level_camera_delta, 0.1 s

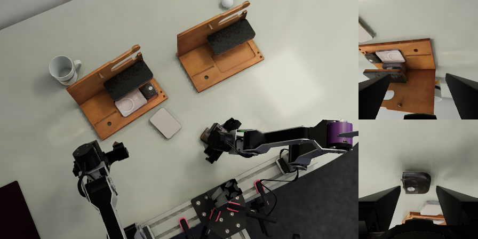R 110 1373 292, -41 86 30, -60 -1 -80, 63. L -232 1237 227, -10 80 59, -93 14 -34, 82. Camera 1407, 0 97 25, 100 0 0

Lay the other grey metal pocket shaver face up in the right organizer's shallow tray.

R497514504500502500501 L530509542483495484502
